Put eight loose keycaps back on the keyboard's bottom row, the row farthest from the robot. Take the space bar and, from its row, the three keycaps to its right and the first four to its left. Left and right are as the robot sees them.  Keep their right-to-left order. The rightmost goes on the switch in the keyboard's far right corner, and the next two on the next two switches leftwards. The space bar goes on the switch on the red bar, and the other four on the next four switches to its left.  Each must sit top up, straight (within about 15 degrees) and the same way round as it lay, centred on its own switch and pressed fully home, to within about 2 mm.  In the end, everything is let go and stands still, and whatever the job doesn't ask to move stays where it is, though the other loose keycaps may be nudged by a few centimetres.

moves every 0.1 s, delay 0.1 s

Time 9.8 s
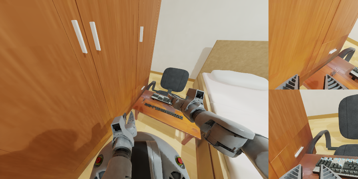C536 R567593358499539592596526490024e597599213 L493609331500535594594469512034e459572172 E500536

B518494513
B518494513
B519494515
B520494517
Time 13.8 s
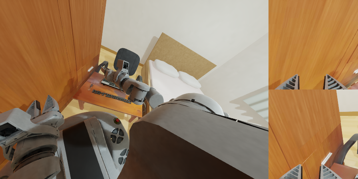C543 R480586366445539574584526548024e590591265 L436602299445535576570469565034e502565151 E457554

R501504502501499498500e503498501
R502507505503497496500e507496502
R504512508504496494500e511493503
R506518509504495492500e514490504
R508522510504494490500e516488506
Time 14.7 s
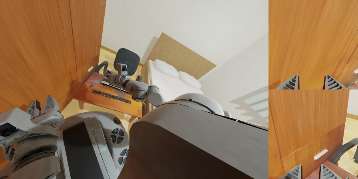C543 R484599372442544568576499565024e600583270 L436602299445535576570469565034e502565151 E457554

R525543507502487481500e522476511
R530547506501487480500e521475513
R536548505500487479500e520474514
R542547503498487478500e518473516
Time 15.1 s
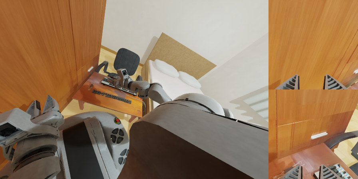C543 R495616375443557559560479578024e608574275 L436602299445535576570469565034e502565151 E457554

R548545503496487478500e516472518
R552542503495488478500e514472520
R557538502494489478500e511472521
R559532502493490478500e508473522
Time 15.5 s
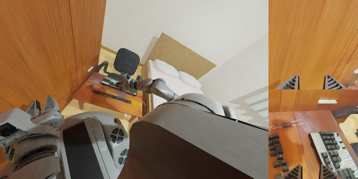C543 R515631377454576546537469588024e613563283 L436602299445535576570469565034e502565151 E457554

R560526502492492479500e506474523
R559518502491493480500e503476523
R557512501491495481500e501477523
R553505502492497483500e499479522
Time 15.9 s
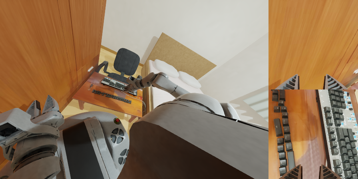C543 R538639378473590533520472594024e615554291 L436602299445535576570469565034e502565151 E457554

R547501501492497484500e498481520
R542498500492498486500e496483520
R536494500493499488500e495484518
R530493500493500490500e495487516
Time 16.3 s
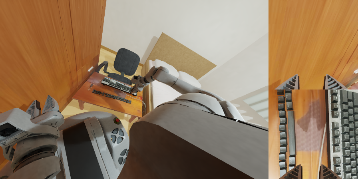C543 R555638378490597522512479597024e614547298 L436602299445535576570469565034e502565151 E457554

R524493499494501491500e494489515
R519492500496501493500e495491513
R514493499496501494500e496493510
R510495499497501496500e496495508
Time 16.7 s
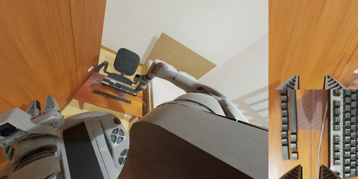C543 R563635378500599515512485598024e613543303 L436602299445535576570469565034e502565151 E457554

R505496501e498497505
R503498501e499499501
R502499501
hold
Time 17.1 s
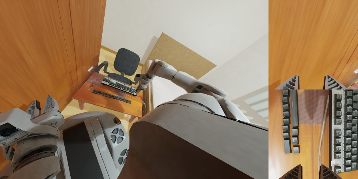C543 R564634378502599514512486598024e612543304 L436602299445535576570469565034e502565151 E457554

hold
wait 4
R500505499500500500476
R501512496500500500475
R501524491499499500493
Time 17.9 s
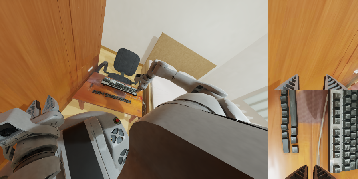C543 R565636378502599515512485598000e612543303 L436602299445535576570469565034e502565151 E457554

R501530488
R501536488
R501540489500499500500
R500537494
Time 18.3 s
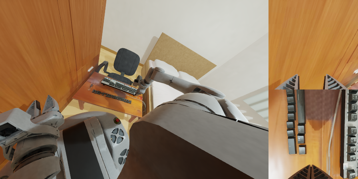C543 R566650373503599514511486598000e613545301 L436602299445535576570469565034e502565151 E457554

R499532497501498500500
R498526500
R498523500
R498516502
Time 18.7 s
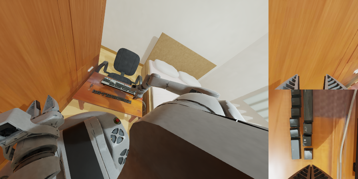C543 R566661372503599514509486599000e612548301 L436602299445535576570469565034e502565151 E457554

R498511502e497511500
R498506501e498510499
R496500503
hold
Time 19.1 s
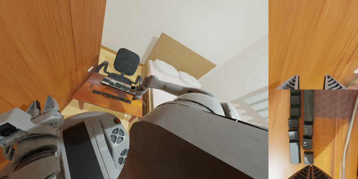C543 R565664373502599515509485599000e611550301 L436602299445535576570469565034e502565151 E457554

R501502498
R501502498
R501501498
hold
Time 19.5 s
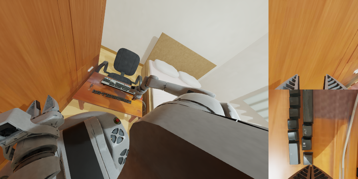C543 R565664372502599515509485599000e611550302 L436602299445535576570469565034e502565151 E457554

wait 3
R499504500
R497508500
R494508500
R494507502500499501500
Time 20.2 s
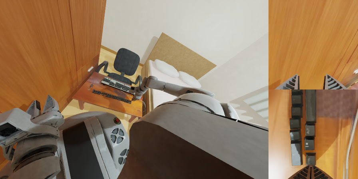C543 R565667371503599514509486599000e611551302 L436602299445535576570469565034e502565151 E457554

R495508502e497511500
R496506502e497512498
R494501505
R497503503
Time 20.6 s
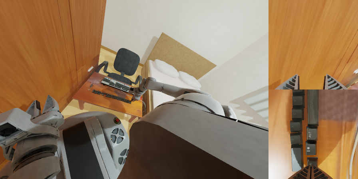C543 R564669372502599514508486599000e610554302 L436602299445535576570469565034e502565151 E457554

R499505500
R497503501e498510497
R497502501e498512496
R497502500
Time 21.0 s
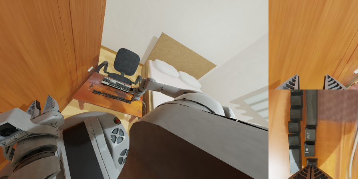C543 R564670372502599515508485599000e610555301 L436602299445535576570469565034e502565151 E457554

R498503499
R500500500 B500500500
R500500500
R501498498
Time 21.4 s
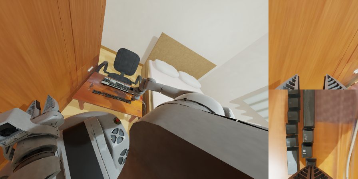C543 R564670373502599515508485598000e610556301 L436602299445535576570469565034e502565151 E457554

R499497499
R496497499
R496499498
R497499500
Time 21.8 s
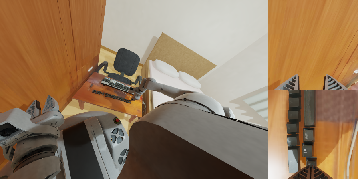C543 R563669373502599515508485599000e610556301 L436602299445535576570469565034e502565151 E457554

R498500501
R499501504e498508498
R500501506e497509498
R498499510
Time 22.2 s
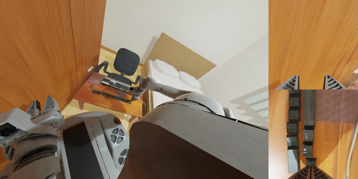C543 R564669374502599514508486599000e609557301 L436602299445535576570469565035e502565151 E457554

R499499510
R500499508
R499499507
R498498503e498507498
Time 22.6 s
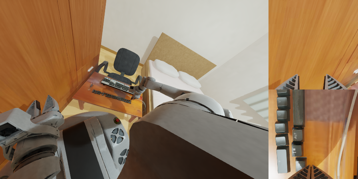C543 R565669377502599515508485599000e608559302 L436602299445535576570469565035e502565151 E457554

R498496501e499508496
R496496498500500501525
R497495498500500500525
R499496499500500500519
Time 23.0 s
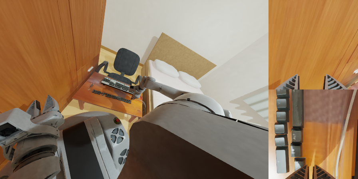C543 R564668377502599514508485599021e608560301 L436602299445535576570469565035e502565151 E457554

R500498500
Re499505496
Re499506496
R498500499
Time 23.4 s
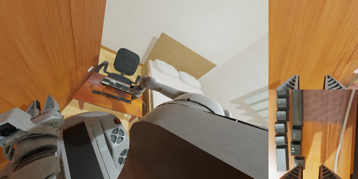C543 R564667377502599515508485599023e608561301 L436602299445535576570469565035e502565151 E457554

hold
hold
hold
hold
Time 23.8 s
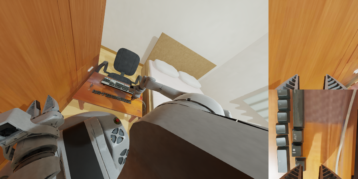C543 R564667377502599514508485599023e608561300 L436602299445535576570469565035e502565151 E457554

R499500498500500500476
R498501496500500500476
R498501494500500500492
R499502493
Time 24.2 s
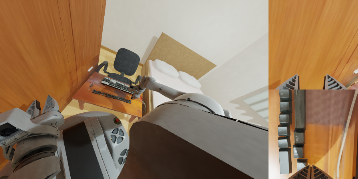C543 R563667376502599514508486599000e608562300 L436602299445535576570469565035e502565151 E457554

R499502494
R499502495500501500500
R500502496e499507495
R500502496e499507495
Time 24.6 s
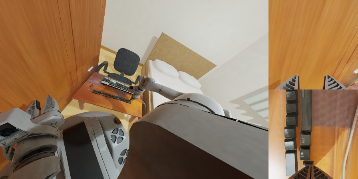C543 R562668374502599514508486599000e608562299 L436602299445535576570469565035e502565151 E457554

R498501497
hold
hold
hold
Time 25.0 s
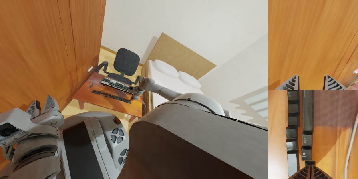C543 R562668373502599514509486599000e608564298 L436602299445535576570469565035e502565151 E457554

R501502499
R501504499
R501505500
R501506502
R500504504
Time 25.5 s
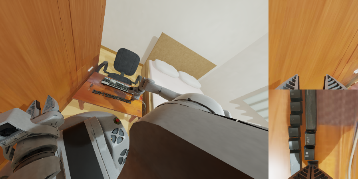C543 R562670372502599513509486599000e608564298 L436602299445535576570469565035e502565151 E457554

R500502505
R500500507
R501500508
R501500508
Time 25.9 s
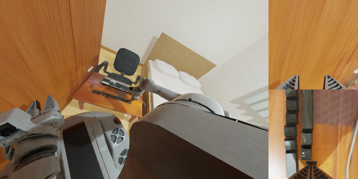C543 R563670374502599514509486599000e607565298 L436602299445535576570469565035e502565151 E457554

R500500507
R500500507
R500500506e496505502
R499498504e497504501
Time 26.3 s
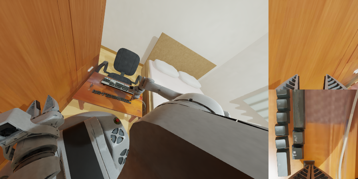C543 R564670377502599514509486599000e606565300 L436602299445535576570469565035e502565151 E457554

R498495502
R499494500500500500525
R499494499500500500525
R501497499500500500519
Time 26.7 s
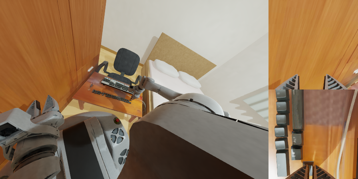C543 R563668377502599514509486599021e606565300 L436602299445535576570469565035e502565151 E457554

R501498500
hold
hold
R501499502
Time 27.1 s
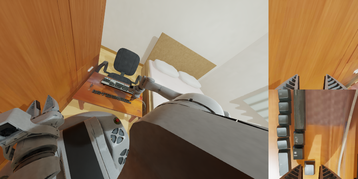C543 R563668377502599514509486599023e606565299 L436602299445535576570469565035e502565151 E457554

R501499502
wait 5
R500501499
R500501497
R499503498
R499504499
R500505500
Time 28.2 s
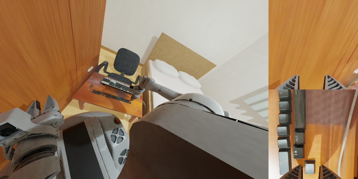C543 R563668376502599514509486599023e607565299 L436602299445535576570469565035e502565151 E457554

R499505500
R499505500
R498504500
R499504500
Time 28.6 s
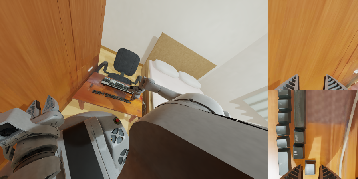C543 R563670376502599514509486599023e606565299 L436602299445535576570469565035e502565151 E457554

R499504500
R499503500501500500495
R498502500501500500495
R499502499500500500494
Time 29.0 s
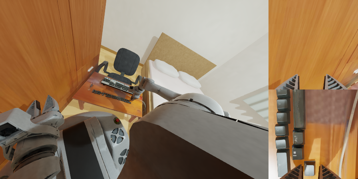C543 R563670377502599514509485599018e606566299 L436602299445535576570469565035e502565151 E457554

R500502498500500500494
R500502499500500500494
R499501499500500500495
R500501499500500500495
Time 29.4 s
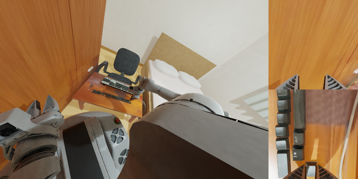C543 R563670376502599514509485599012e606566299 L436602299445535576570469565035e502565151 E457554

R500501499500500500495
R500501499500500500495
R500501499500500500507
hold
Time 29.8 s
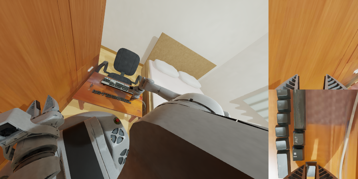C543 R563670376502599515509485599012e606566298 L436602299445535576570469565035e502565151 E457554

hold
hold
R500494499
R500487500
R501474501
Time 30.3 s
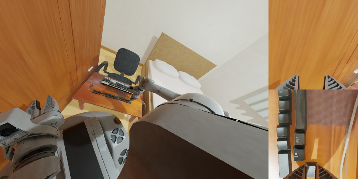C543 R563668376501599515509485598012e607565299 L436602299445535576570469565035e502565151 E457554

R501467501499500499500
R505461506498500499500
R507457514
R513467528498500500500
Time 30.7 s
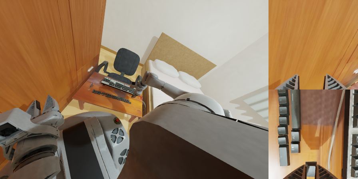C543 R564653380502599514510486599012e607559303 L436602299445535576570469565035e502565151 E457554

R516480538e492478527
R517487549499501500500e487477532
R518492553499500499500
R517495555
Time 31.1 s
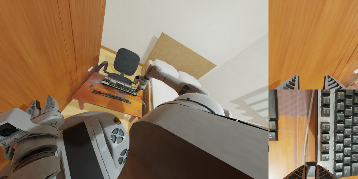C543 R572651393502600507511493599012e604552312 L436602299445535576570469565035e502565151 E457554

R515490562502500501500
R511487566503501502500
R505489568503501503495e455536533
R500497564502500504495e445539536
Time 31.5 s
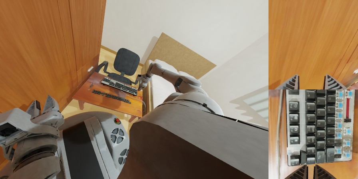C543 R582652408506600507511493599002e596552322 L436602299445535576570469565035e502565151 E457554

R494505558501500505500e435534540
R500500500500500500500
R500500500
R515505492498499496500
